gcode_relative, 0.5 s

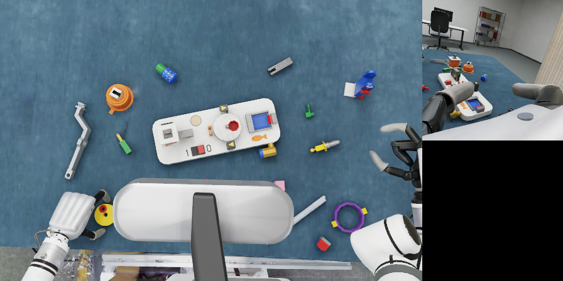R 338 -305 219, 39 92 7, 89 -40 22, 43, tips -3 89 131, -16 126 153, -14 79 81, -30 80 71, -46 83 61. L 178 307 13, -7 -57 -82, 99 -11 -1, 63, tips 3 79 136, 19 136 150, 18 80 82, 34 81 71, 54 79 71. Camera 199 41 1120, 15 0 -99, 1 -100 0

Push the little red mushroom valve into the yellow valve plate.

T1 G91 G1 X0.0 Y0.0 Z0.0 A0.0 B0.0 C0.0 S47.9
T2 G91 G1 X0.5 Y-0.9 Z-0.4 A0.1 B0.0 C0.2 S5.2
T2 M100 (thumb) -0.6 3.3 -2.7
T2 M100 (index) 0.8 -5.6 -0.5
